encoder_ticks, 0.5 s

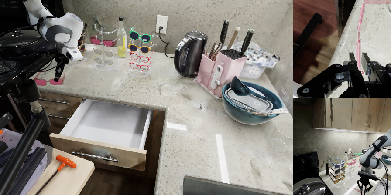R joints -14 36 15 -123 22 143 40, 488 84 47, -22 38 -90, 86 51 0, 17. Camera -165 -603 613, 75 22 -63, 32 -95 5
1893,2456,2220,645,2300,3675,2507,17

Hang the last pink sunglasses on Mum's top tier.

1900,2456,2219,642,2303,3692,2507,0
